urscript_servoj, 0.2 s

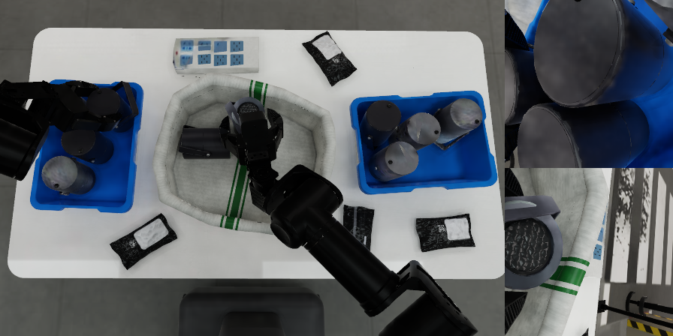R joints -28 -9 52 -74 -43 21 -35, 569 13 76, 82 16 -55, 20 -98 0, 90. L joints -56 47 -66 -62 -144 -29 40, 580 330 98, 37 -40 -84, 74 67 0, 76. Camera 300 8 874, 17 -1 -99, 1 -100 1
servoj([-0.4874, -0.1490, 0.8998, -1.2851, -0.7461, 0.3684, -0.6039]) # right
rq_move(13) # right
servoj([-0.9849, 0.8285, -1.1599, -1.0809, -2.5208, -0.5129, 0.7022]) # left
rq_move(50) # left

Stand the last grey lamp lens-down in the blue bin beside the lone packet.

servoj([-0.4873, -0.1485, 0.8997, -1.2841, -0.7453, 0.3679, -0.6030]) # right
rq_move(127) # right
rq_move(22) # left
